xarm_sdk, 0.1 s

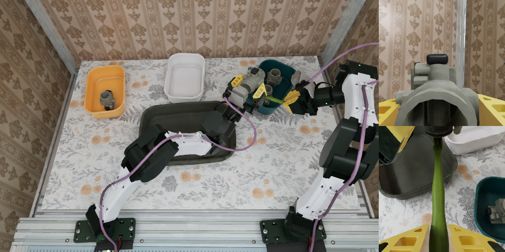R 356 -298 218, 24 78 -58, 93 -35 -9, 16. L 397 -183 276, 71 -54 46, -63 -78 6, 59. Camera -154 -19 956, 50 4 -86, 1 -100 -5
right.set_servo_cartesian([356.3, -297.6, 217.6, -171.2, -54.3, 62.3])
right.set_gripper_position(142)
left.set_servo_cartesian([396.5, -182.6, 276.4, 7.3, -62.4, 134.7])
left.set_gripper_position(531)

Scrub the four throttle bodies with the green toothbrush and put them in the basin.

right.set_servo_cartesian([352.0, -298.8, 220.6, -169.2, -54.1, 60.3])
right.set_gripper_position(0)
left.set_servo_cartesian([397.2, -182.3, 274.3, 7.8, -62.4, 134.3])
left.set_gripper_position(160)
